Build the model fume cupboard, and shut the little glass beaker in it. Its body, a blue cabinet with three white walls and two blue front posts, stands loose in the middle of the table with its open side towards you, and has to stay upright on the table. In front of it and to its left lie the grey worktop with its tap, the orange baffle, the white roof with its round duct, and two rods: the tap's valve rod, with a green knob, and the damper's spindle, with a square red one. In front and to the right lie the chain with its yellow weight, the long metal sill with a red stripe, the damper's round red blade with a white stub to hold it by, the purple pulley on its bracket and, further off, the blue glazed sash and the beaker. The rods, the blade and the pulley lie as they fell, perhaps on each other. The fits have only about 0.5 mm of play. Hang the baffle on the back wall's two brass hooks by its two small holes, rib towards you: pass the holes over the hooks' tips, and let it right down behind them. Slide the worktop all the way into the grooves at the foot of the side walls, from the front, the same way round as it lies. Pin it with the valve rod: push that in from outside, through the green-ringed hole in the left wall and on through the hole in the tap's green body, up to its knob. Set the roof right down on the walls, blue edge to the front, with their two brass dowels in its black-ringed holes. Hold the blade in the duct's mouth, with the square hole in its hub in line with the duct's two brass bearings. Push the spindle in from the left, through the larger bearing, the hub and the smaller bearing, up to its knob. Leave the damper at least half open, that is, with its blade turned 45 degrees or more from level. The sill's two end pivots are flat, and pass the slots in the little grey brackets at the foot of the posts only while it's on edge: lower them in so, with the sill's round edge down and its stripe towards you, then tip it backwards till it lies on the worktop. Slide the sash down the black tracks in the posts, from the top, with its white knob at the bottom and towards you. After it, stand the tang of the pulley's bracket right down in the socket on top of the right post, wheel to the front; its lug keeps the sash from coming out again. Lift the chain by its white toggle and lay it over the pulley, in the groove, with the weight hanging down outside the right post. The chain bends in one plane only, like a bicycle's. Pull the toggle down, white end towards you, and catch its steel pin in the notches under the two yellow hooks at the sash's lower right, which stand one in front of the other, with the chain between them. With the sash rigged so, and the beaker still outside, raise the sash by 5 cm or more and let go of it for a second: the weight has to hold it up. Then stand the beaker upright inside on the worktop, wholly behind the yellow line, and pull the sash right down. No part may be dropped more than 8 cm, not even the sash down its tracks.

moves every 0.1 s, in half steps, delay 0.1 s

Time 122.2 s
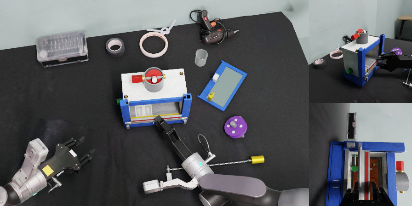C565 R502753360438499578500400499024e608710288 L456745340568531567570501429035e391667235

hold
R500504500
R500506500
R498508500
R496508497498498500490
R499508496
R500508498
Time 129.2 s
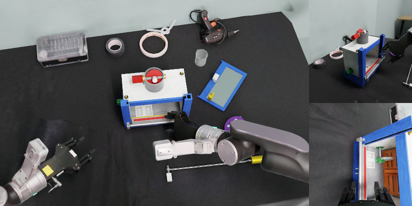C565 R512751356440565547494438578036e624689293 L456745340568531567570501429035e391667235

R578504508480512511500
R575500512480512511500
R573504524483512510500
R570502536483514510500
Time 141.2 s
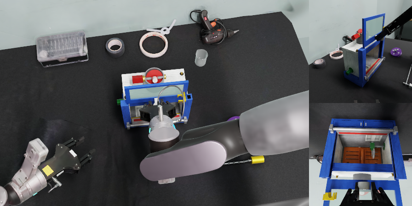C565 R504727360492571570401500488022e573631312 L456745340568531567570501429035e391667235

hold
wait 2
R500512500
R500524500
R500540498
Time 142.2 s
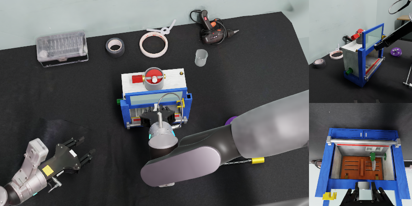C565 R504738360492570571401500488022e570639315 L456745340568531567570501429035e391667235

R500564498
R500544498
R500536498e507546507
R500532500e511548508
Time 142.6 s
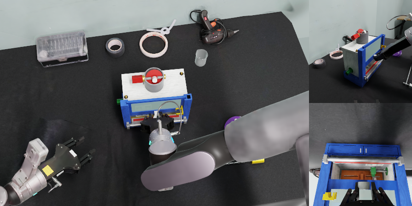C565 R504749360492571570401500488022e569648317 L456745340568531567570501429035e391667235

R503532496
R502524498
R500520498
R500516498e508526501
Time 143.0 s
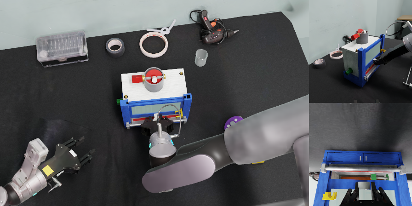C565 R504754360492571570401500488022e570655318 L456745340568531567570501429035e391667235

R500514498e510528501
R502516498
R502516498
R502512498
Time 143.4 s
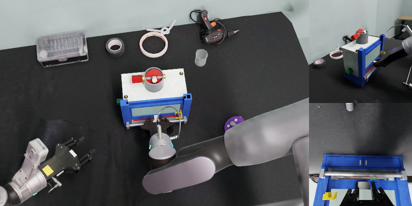C565 R503757360492571570401500488022e571659318 L456745340568531567570501429035e391667235

R500508498
R500504498
hold
hold
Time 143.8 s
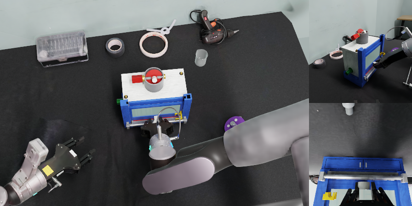C565 R503758360492571570401500488022e571659318 L456745340568531567570501429035e391667235

hold
R502502498500502500514
R502502498500502500513
R500502500500500500512
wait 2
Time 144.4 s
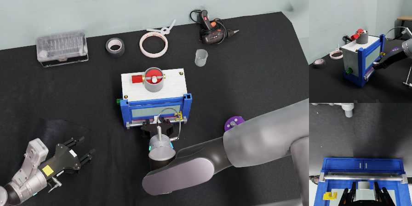C565 R504758360492571570401500489034e570659318 L456745340568531567570501429035e391667235

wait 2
R502482482
R505464466
R512450455497504496494
R521446452493510489494
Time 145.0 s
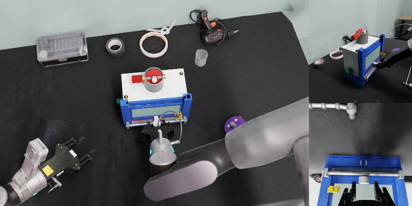C565 R504755357492571570401500489034e571657318 L456745340568531567570501429035e391667235

R540462473490514483500
R557480494489516478500
R548490504494514485500e493464495
R549494511494512487500e491462493
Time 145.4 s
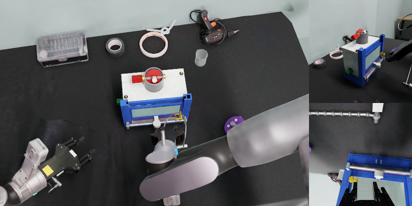C565 R514749350510576564401513499029e571651317 L456745340568531567570501429035e391667235

R563496514492514483500
R561498514492514485500
R561502514492514485500
R569506515488516482500e497482496
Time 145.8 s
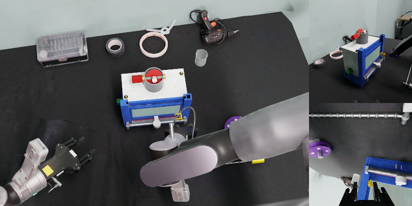C565 R524749352522578559403523506029e571646317 L456745340568531567570501429035e391667235

R561506514490516485500e491480495
R558502520492514483500
R566510517488516482500
R552510515490514487500
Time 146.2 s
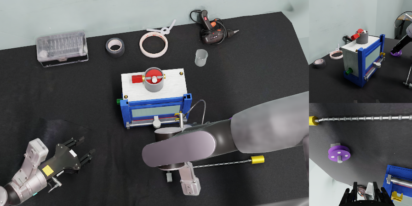C565 R538751354539579548408537514029e571644316 L456745340568531567570501429035e391667235

R549512513490514487500
R545514510490514487500e490510501
R543514510491514489500e490510501
R529508510493510491500
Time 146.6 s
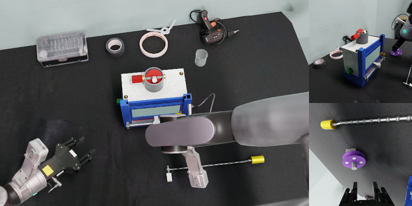C565 R548753356550578537414546520029e571647317 L456745340568531567570501429035e391667235

R523508507495506493500
R517510506497504496500
R518512504
R516510504498504498500
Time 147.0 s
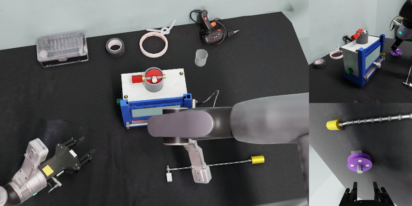C565 R553755358555577533417551522029e570649317 L456745340568531567570501429035e391667235

R514508504
R514508504498504498500
R514508502496504497500
R510506501
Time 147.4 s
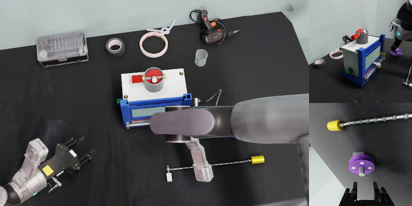C565 R555757359557576531418552522029e570650317 L456745340568531567570501429035e391667235

R504502501
hold
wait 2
R511512506
R519522509498498500500
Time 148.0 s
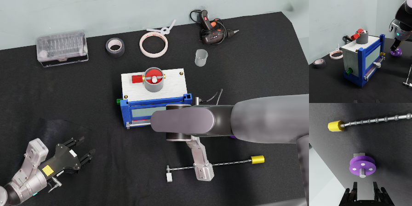C565 R556757359557576530418553523029e571651317 L456745340568531567570501429035e391667235

R517520508
R513516506
R511514508
R511514506e514520502
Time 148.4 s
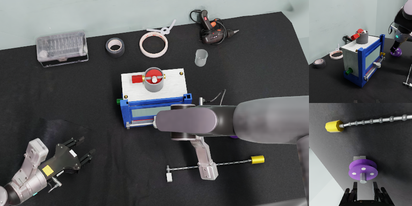C565 R559761360557577530418553522029e571653318 L456745340568531567570501429035e391667235

R507512505e516518502
R506512501
R508510503
R507512505
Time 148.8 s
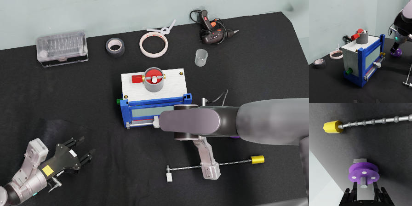C565 R561763361557576529418553522029e574656318 L456745340568531567570501429035e391667235

R505510505
R502504502500498500472
R500500502500498500472
R500500500500500500484
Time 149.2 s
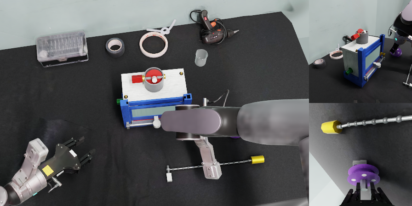C565 R562765362557577530418553521016e574657318 L456745340568531567570501429035e391667235

R500500502500500500488
R500500502500500500488
R500500500500500500488
hold
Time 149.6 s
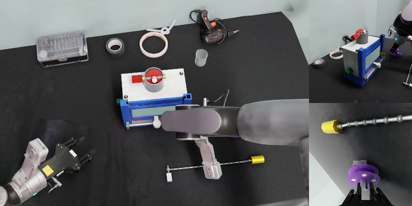C565 R562765362557576530418553521014e574656318 L456745340568531567570501429035e391667235

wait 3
R498476500502502502490
R498452500503504504490
R497460504503502504490
R499484504
hold
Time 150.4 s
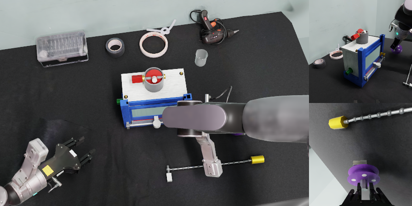C565 R562759362556577530417551523014e576652318 L456745340568531567570501429035e391667235

hold
R496486501509508511490
R492474501517516522490
R490470501520518529490
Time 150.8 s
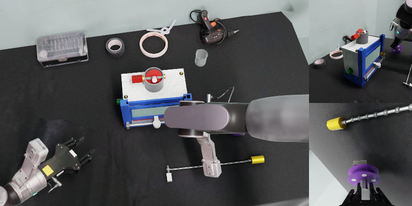C565 R561758362553579531416546528014e579651318 L456745340568531567570501429035e391667235

R490474499520518529490
R490474499518518529490
R490474499518518531490e546472488
R490474499516518530490e548474486
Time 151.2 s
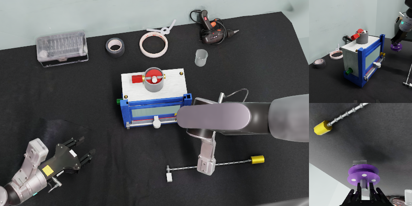C565 R559753362540584536413522545014e589646316 L456745340568531567570501429035e391667235

R492474497516518528490
R488476496514520532490
R487476494514520532490
R486474496514520532490
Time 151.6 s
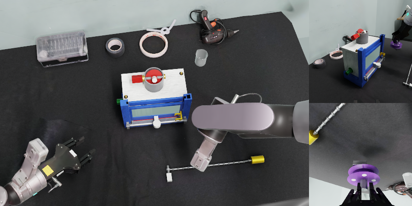C565 R557748361527587542418498558014e600643313 L456745340568531567570501429035e391667235

R485476494512518534490
R484474496512518534490
R485476494510520534490
R483478494508520533490
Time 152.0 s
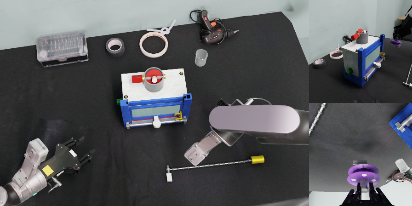C565 R553743361512587547430474567014e611644308 L456745340568531567570501429035e391667235

R485478494510520534490
R485478494510520534490
R483478492508520533490
R483478494506520533490
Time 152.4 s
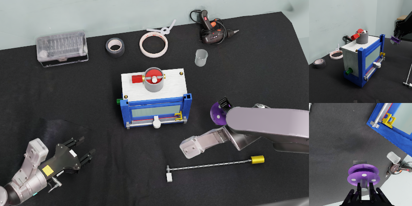C565 R550738360501585552446456572014e620649304 L456745340568531567570501429035e391667235

R483478494505520535490
R483478494505520535490
R483480492506520533490
R483480492504520533490
